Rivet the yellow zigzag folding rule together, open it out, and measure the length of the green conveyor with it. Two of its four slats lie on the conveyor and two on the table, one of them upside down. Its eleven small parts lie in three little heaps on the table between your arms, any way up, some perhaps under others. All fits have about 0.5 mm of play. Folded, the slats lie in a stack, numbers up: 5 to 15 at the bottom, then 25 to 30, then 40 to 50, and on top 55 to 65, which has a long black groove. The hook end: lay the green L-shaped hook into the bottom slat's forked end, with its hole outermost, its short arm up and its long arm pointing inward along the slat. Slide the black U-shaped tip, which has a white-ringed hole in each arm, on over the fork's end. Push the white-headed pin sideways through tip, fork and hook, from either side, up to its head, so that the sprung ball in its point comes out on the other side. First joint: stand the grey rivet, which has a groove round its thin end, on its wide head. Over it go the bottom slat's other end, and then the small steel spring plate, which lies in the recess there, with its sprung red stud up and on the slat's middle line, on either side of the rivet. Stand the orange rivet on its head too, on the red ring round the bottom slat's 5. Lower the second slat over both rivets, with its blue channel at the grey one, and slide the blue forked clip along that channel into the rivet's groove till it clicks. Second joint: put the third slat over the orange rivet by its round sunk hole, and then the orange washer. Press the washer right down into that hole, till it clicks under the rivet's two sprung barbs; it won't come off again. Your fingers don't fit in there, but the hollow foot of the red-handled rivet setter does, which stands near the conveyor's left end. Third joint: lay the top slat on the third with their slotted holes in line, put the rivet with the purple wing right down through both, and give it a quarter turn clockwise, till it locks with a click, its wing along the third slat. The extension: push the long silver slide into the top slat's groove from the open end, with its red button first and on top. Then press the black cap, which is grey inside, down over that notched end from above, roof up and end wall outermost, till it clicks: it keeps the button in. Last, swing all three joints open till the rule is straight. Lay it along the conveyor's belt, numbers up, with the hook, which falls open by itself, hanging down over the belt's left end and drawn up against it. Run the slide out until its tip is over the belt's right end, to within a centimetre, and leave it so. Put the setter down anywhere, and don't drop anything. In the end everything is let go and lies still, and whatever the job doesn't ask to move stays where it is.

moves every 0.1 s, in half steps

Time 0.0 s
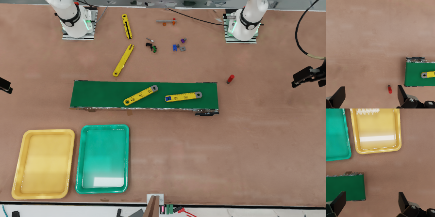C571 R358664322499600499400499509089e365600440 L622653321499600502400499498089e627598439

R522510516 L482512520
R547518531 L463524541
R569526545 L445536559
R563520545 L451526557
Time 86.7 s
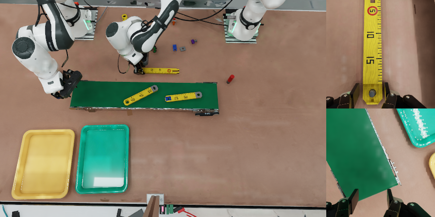C571 R391724347501600500456500410053e369597448 L475761398531595499497500400047e553652451

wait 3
L492482500
L486462500
L480444500502500500500
L480432502504502498500
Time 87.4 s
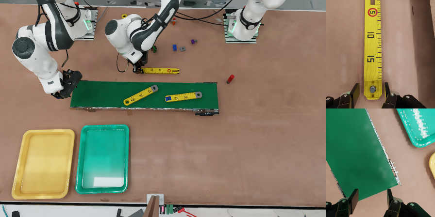C571 R391724347501600500456500410053e369597448 L474757398530595499496500400047e553650451

L484438504510514496472
L490450504516526496472
L496470504522538496474
L500486506528544495489
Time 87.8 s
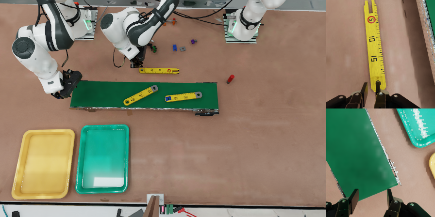C571 R391724347501600500456500410053e369597448 L473749400531595501485506401019e554649450

L502492506530548497500
L500494508530548497500
L500494508532550499500
L500494508532550499500
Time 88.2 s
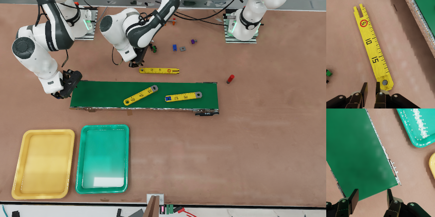C571 R391724347501600500456500410053e369597448 L474748402533594507462520410019e555649447

L500496506532550499500
L500496506532550501500
L498500504532550501500
L498502504532550503500
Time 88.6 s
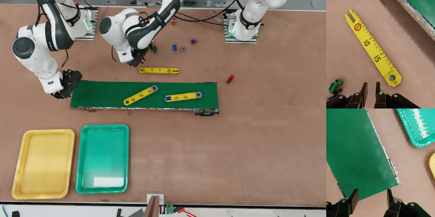C571 R391724347501600500456500410053e369597448 L476746404535593513441533426019e555650445

L498504504532550503500
L498508502532550503500
L498510502532550505500
L498512500532550505500
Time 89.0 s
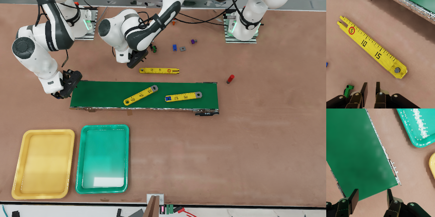C571 R391724347501600500456500410053e369597448 L477746407537591518425541448019e555651442

L498512500532548507500
L498510502532548507500
L498508502532548507500
L500508502534548509500
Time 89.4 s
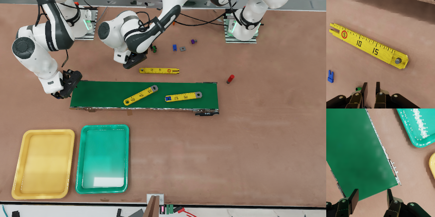C571 R391724347501600500456500410053e369597448 L477745409539589523414544474019e555654440

L498508500534548509500
L500510500534546511500
L500510500534546511500
L500510500536546513500e497584470
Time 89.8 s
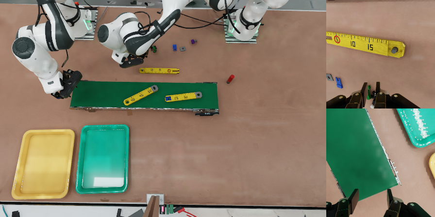C571 R391724347501600500456500410053e369597448 L478745411540587528409542502019e555658438

L500508500536546513500
L498510502536546515500
L496512506538544517500e499602470
L498512508538544517500
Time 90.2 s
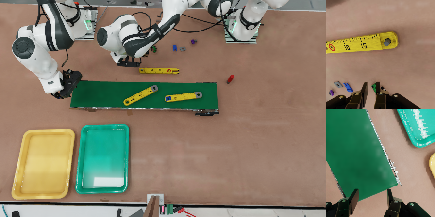C571 R391724347501600500456500410053e369597448 L479744412543585532411534529019e555664436

L500512510540542517500
L500510512540542519500
L500510514540542519500
L498508516542540519500
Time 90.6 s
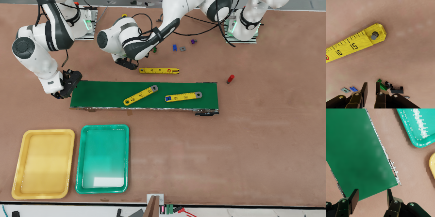C571 R391724347501600500456500410053e369597448 L480745414544582536417521552019e555669434

L500506516542540519500
L504506514542540519500
L506506510540540519500
L510508506538540517500
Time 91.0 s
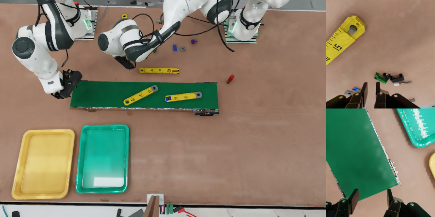C571 R391724347501600500456500410053e369597448 L480744418543580542429502570019e555670433

L510510504538538517500
L512512504538538517500
L512516506536536517500
L514518506536534517500
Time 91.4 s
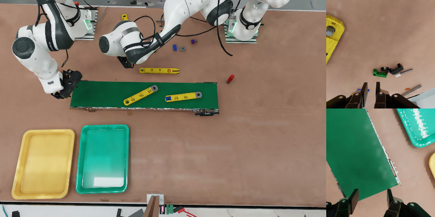C571 R391724347501600500456500410053e369597448 L481745421545577546444484581019e556671433

L514522504528524511500
L514524502520514508500
L514524500514508506500
L514522498510506504500
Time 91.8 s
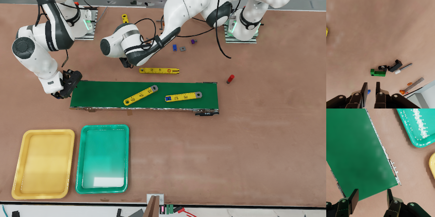C571 R391724347501600500456500410053e369597448 L483747423546575548450477584019e556672432

L512518496508504504500
L512518496508502504500e514458480
L516518498506502504500e514448480
L516506500508500504500e514452480
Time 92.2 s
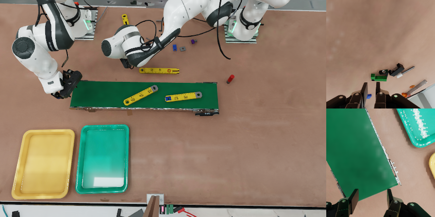C571 R391724347501600500456500410053e369597448 L483751424546575548452475584019e556670432

L516498496508498502500
L516494492506500500500
L512494490
L508498490
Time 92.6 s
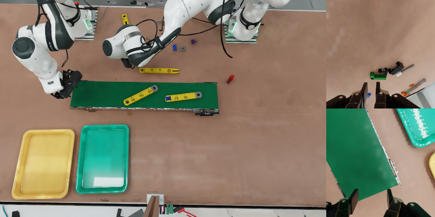C571 R391724347501600500456500410053e369597448 L484750424546574548452475584019e557666431

L508500490
L508500490
L506498492
L502498496
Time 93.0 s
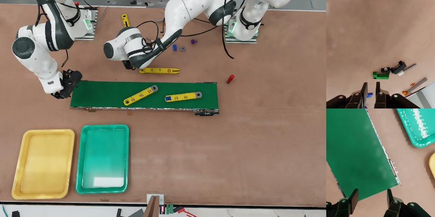C571 R391724347501600500456500410053e369597448 L485751423546574550452473584019e557666430

hold
L500498504
L500498506
hold
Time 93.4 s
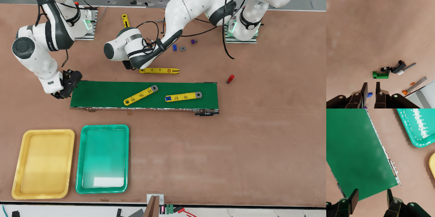C571 R391724347501600500456500410053e369597448 L485750423545574550452473583019e557666430

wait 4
L502506506
L506512510
L508516512
L504514510
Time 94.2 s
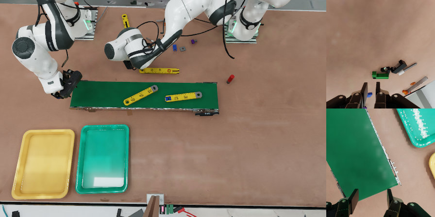C571 R391724347501600500456500410053e369597448 L486752424547573550452473583019e557665430

L504512508
L504510508
L504510506498498504500e508460498
L504508506
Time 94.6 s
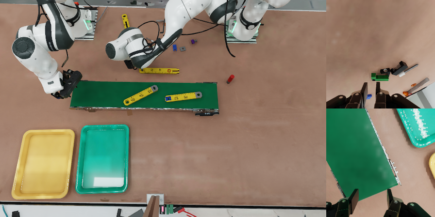C571 R391724347501600500456500410053e369597448 L487754426547573550452473584019e558663430

L504506504
L504504500
hold
L500502496
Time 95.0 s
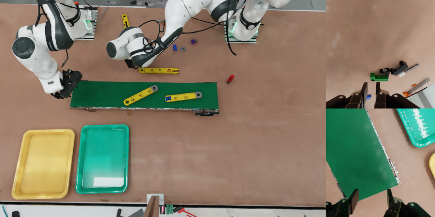C571 R391724347501600500456500410053e369597448 L488754427547573550452474584019e558660430

L498502494
L496502494
L498500496
hold
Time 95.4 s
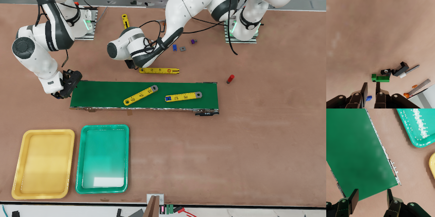C571 R391724347501600500456500410053e369597448 L488754426546574550452473584019e558659430

hold
hold
L498500504
L496502502
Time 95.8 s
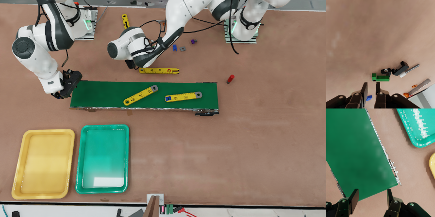C571 R391724347501600500456500410053e369597448 L488754426545574550452473584019e559658430

L498502502
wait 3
L502510504
L508518510
L508516510
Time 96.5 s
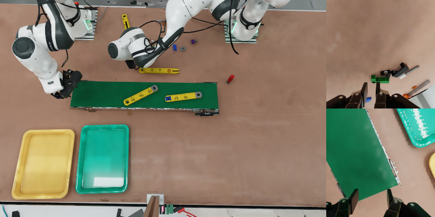C571 R391724347501600500456500410053e369597448 L488756426545574550452473583019e559658430

L512516512
L512510512
L512508512
L510502510
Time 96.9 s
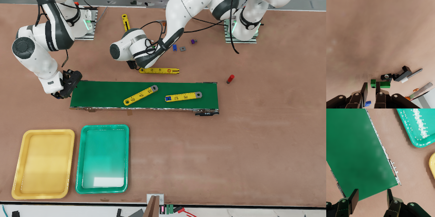C571 R391724347501600500456500410053e369597448 L489759428545574550452473583019e559657430

L510502510
L510504510
L510504508
L508502508
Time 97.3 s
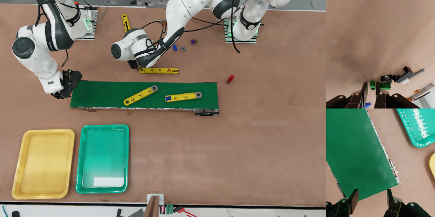C571 R391724347501600500456500410053e369597448 L490760429545574550452473583019e559656430

L508500506
L506498504
L504496502
L502496502
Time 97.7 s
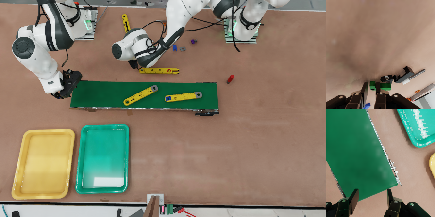C571 R391724347501600500456500410053e369597448 L491760430545574550452473583019e559655430

L502496502
L502496500
hold
hold
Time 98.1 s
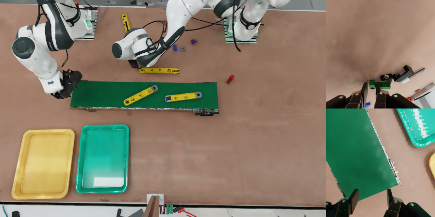C571 R391724347501600500456500410053e369597448 L491760430545574550452473583019e559654430

hold
hold
hold
hold
hold
L498502500
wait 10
L498502500502500500481
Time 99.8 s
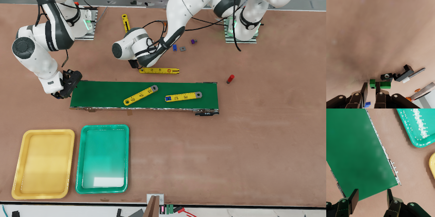C571 R391724347501600500456500410053e369597448 L491760430545574550452473583019e560654430

L498502500502500500481
L498502500502500500482
L498502500500500500491
L498502500500500500491
L498502500500500500491
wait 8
L498486500498498500491
L500470500496498500491
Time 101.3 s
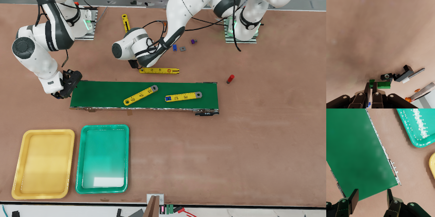C571 R391724347501600500456500410053e369597448 L491760429545574550452472583009e560654430

L498456498482490500491
L496444496470484499491
L500442496458478499491
L510444498452478497491
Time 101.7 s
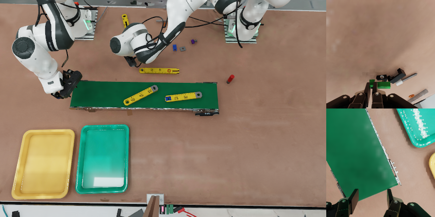C571 R391724347501600500456500410053e369597448 L486756429539580546445480581009e560649432

L522454494446476497491
L532464489444476497491
L536472485444476497491
L540476483446474499491
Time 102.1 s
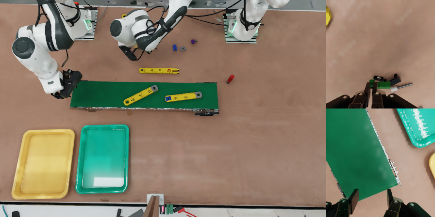C571 R391724347501600500456500410053e369597448 L483752429533589532435498576009e563638438

L538478481446474501491
L538478481446472503491
L536476481448472505491
L536476481448472507491
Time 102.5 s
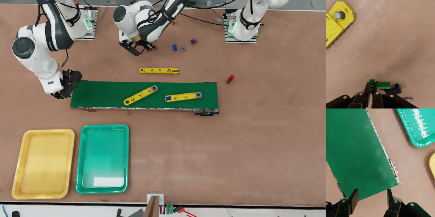C571 R391724347501600500456500410053e369597448 L482752427528595515424512564009e565630445

L534474481450472509491
L534474481450470511491
L534474481452470513491
L532476483452470515491
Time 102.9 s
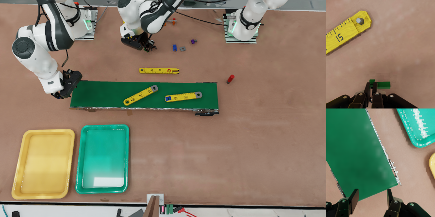C571 R391724347501600500456500410053e369597448 L481752425521598497414520548009e567624452

L532476483454470517491
L532476485454470517491
L532476485456472519491
L530476485458472521491
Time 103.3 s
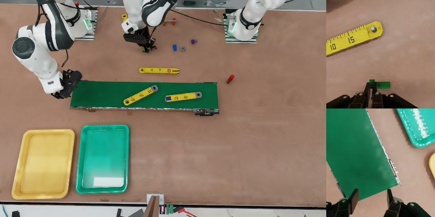C571 R391724347501600500456500410053e369597448 L480752424515597479407520529009e569621458

L528476485460472523491
L528476487462472525491
L528478487464474525491
L528480489466476527491
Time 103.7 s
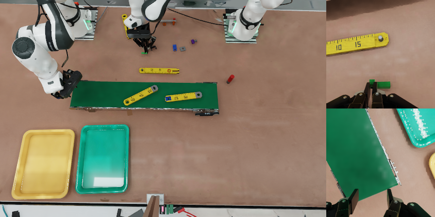C571 R391724347501600500456500410053e369597448 L479752422508593463402513512009e569620464

L528486489468478527491
L528492491472480525491
L528498493480486518491
L526504494488492512491
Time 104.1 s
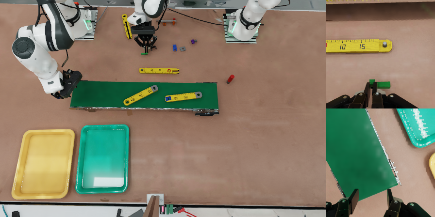C571 R391724347501600500456500410053e369597448 L480752422503588452400504501009e569620469

L524510492494496506491
L522514490494498504491
L520510490496500504491
L518512492496500504491
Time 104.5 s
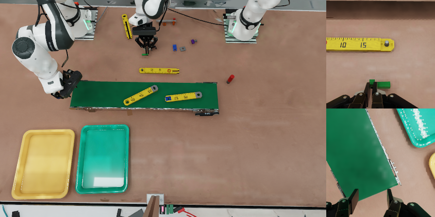C571 R391724347501600500456500410053e369597448 L480754422502587451400502499009e569621470

L518512492
L518506492
L518502492
L518496492
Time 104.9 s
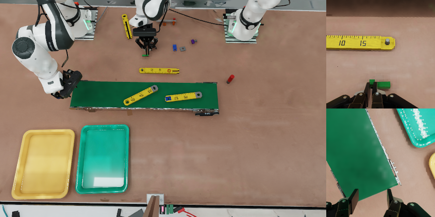C571 R391724347501600500456500410053e369597448 L481756422502587451400502499009e568622470

L516494492
L516494496
L516494500
L512492504
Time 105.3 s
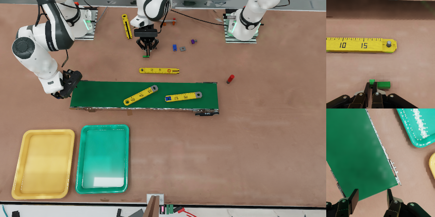C571 R391724347501600500456500410053e369597448 L482757420501586450400501500009e568621471

L508490504
L506488504
L504488502
L504492500
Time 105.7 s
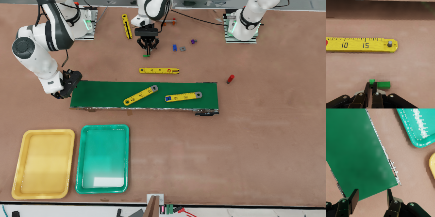C571 R391724347501600500456500410053e369597448 L482756421501586450400500500009e569620471

L502496500
hold
hold
L500504498
L498504498
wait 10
L498502498
L498502498
L496508500
L496514500
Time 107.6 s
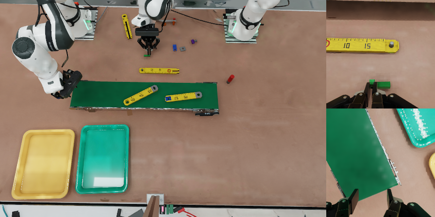C571 R391724347501600500456500410053e369597448 L483755421501587450400501499009e569620471

L496518500
L494520500
L490516502
L488510502
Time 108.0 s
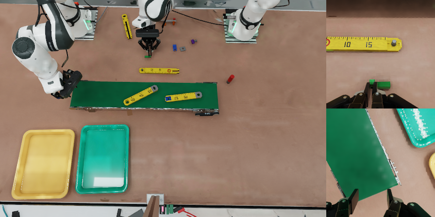C571 R391724347501600500456500410053e369597448 L484758420502586449400502499009e568621471

L486506502
L488502502
L488502502
L488502502
L490502502
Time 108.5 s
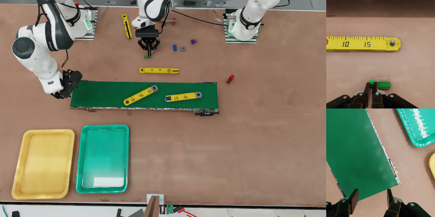C571 R391724347501600500456500410053e369597448 L483758420502586450400502500009e568621471

L492504502
L496504502
hold
hold
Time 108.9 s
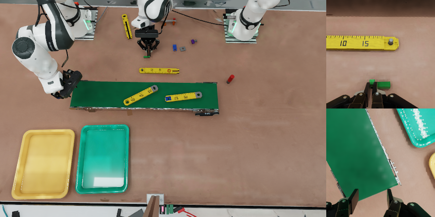C571 R391724347501600500456500410053e369597448 L483758421501587450400501500009e568622471

hold
hold
hold
L500498500500500500514
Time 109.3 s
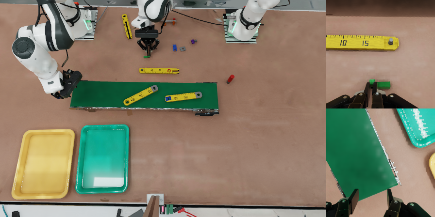C571 R391724347501600500456500410053e369597448 L482758421501587450400501500009e568622471

L502498500500500500510
L502498500500500500510
hold
hold
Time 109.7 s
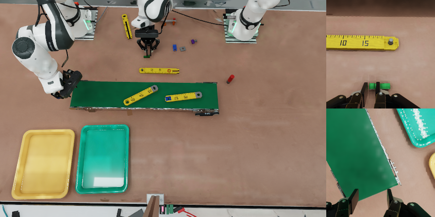C571 R391724347501600500456500410053e369597448 L482758421501587450400501500019e568622471

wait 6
L502484510
L502468518
L500454526
L503440534
L509448528
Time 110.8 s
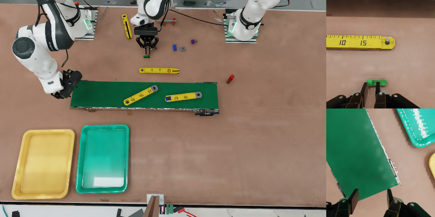C571 R391724347501600500456500410053e369597448 L481755423499587450400499500019e569620471

L512460522
L516476514
L520486510
L520490508
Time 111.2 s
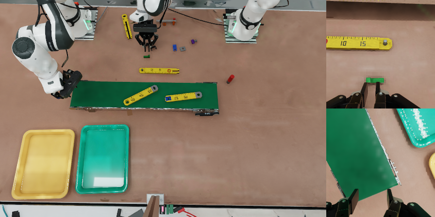C571 R391724347501600500456500410053e369597448 L480752424499587450400499500019e571619472

L520490508
L518490510
L514490510
L510492506
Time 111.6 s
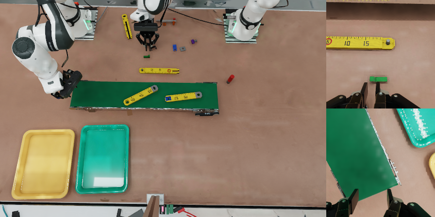C571 R391724347501600500456500410053e369597448 L482751425501586450400501500019e571618472

L506496502
hold
hold
L498504498
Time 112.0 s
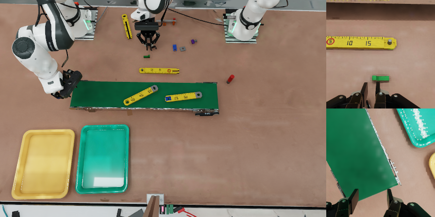C571 R391724347501600500456500410053e369597448 L483750425501587450400501499019e572617472

L498502498
L498502498
L498502498
L498502498
L498502498
L498502498
L496502500
L496502500
L496502500
L496502500
L496502500
L496502500
L496500498504514492512
L496498496510528486512
L496496494516540480511
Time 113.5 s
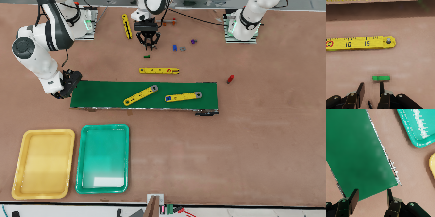C571 R391724347501600500456500410053e369597448 L483751425501587451400506507031e572617471

L496494492518544480500
L496488492520546480500
L494484496520546480500
L494482498520548482500
